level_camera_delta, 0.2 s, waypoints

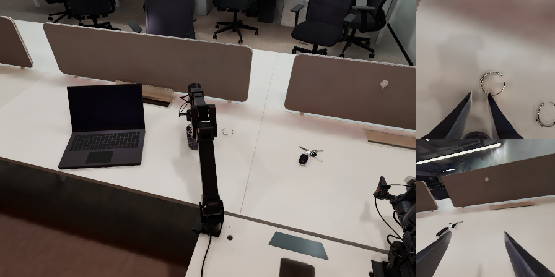R 648 778 615, 20 2 98, 96 18 -20, 88. L -54 898 1101, -2 91 42, 100 -1 8, 27. Camera 939, 0 68 73, 100 0 0

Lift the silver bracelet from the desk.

L502508506488470499499
